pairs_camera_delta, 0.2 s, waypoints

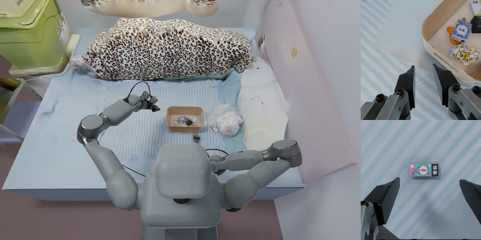R 119 316 1320, -21 28 94, 76 -56 33, 72. L -167 -87 1441, 39 9 92, 70 62 -36, 22. Camera 1383, 1 -51 -86

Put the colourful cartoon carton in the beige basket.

R: position x=+1 y=+10 z=+0 rotation rx=-0.7 ry=+0.0 rz=-0.2 grip=+1 | L: position x=+0 y=+0 z=+0 grip=+1
